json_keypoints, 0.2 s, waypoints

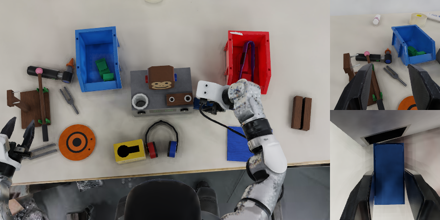R 347 -126 14, 8 48 -87, 98 -21 -2, 30. L 262 331 186, 95 -18 -26, -18 -98 1, 41. Camera 89 -1 922, 26 0 -97, -2 -100 0
{"right": {"points": [337.0, -184.0, 118.2, 322.5, -120.8, 14.2, 371.5, -131.1, 13.1]}, "left": {"points": [147.9, 352.3, 217.0, 256.4, 301.1, 186.6, 267.3, 361.0, 185.7]}}

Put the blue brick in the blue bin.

{"right": {"points": [336.9, -183.7, 152.1, 328.5, -121.6, 48.1, 363.7, -128.8, 47.2]}, "left": {"points": [148.0, 352.3, 216.9, 256.4, 300.7, 186.6, 267.5, 361.3, 185.7]}}
